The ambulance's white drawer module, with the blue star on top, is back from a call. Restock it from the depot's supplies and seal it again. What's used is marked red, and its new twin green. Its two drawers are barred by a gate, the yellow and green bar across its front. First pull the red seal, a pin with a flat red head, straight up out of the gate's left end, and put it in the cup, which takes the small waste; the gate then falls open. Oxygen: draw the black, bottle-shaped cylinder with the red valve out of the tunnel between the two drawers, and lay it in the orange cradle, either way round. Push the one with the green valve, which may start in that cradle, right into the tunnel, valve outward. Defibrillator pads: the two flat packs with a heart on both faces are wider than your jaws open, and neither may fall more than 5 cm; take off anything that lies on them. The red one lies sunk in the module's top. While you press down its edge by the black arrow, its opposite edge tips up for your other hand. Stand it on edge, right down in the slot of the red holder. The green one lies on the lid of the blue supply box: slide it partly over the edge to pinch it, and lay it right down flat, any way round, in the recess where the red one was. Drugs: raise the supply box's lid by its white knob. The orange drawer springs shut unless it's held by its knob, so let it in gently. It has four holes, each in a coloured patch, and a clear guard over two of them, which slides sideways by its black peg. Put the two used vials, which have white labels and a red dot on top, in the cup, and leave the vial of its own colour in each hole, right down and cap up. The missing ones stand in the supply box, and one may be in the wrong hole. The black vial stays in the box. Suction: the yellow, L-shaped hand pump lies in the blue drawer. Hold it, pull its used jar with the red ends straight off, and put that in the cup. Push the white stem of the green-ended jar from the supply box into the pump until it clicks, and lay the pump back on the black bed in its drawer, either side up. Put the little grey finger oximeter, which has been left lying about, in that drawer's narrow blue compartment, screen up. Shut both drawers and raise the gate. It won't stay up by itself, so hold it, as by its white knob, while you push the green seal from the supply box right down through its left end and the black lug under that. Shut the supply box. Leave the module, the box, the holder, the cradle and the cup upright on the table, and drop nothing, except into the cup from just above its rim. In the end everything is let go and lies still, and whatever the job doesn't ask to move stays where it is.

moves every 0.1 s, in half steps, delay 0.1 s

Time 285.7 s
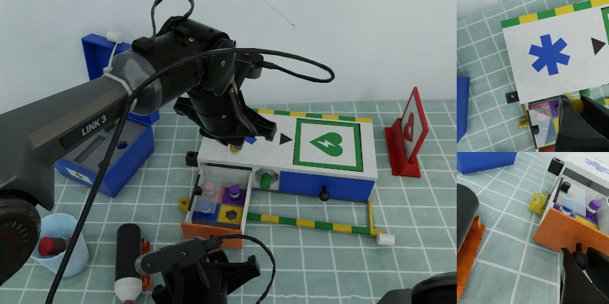C548 R488629319500547589594471515018 L498607351515593532592499460015

L491502423504478495490
L491510425506480494490
L494530449507484496490
L499542472507490496490
L501546487505496497490
